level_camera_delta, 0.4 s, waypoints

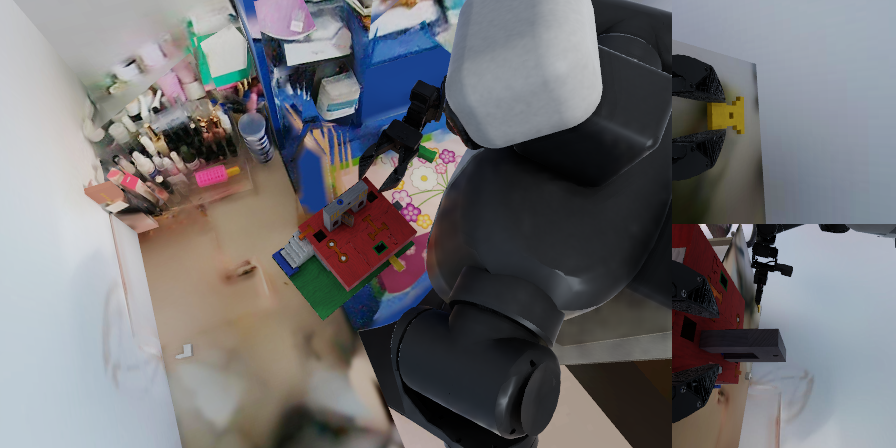R 78 872 416, -56 -1 -83, -83 1 56, 47. L -159 990 -278, -94 26 -24, -25 0 97, 27. Camera 1000, 0 94 34, 100 0 0

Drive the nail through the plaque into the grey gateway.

R500500500500500500501 L499477501500500500473
